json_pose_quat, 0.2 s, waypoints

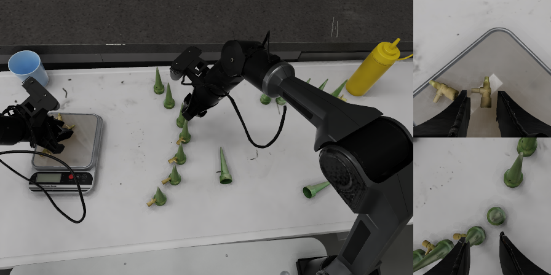R 378 -42 113, 13 39 -91, 79 -59 -14, 28. L 362 258 52, 38 -40 -83, -73 -68 0, 25. Camera 2 5 718, 44 -11 -89, -8 -99 9
{"right": {"position": [0.378, -0.042, 0.113], "rotation": [0.149, -0.880, -0.426, -0.146], "gripper": 0.028}, "left": {"position": [0.362, 0.258, 0.052], "rotation": [0.115, 0.878, -0.381, 0.267], "gripper": 0.025}}

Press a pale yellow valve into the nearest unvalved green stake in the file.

{"right": {"position": [0.388, -0.039, 0.122], "rotation": [0.099, -0.923, -0.335, -0.161], "gripper": 0.027}, "left": {"gripper": 0.024}}
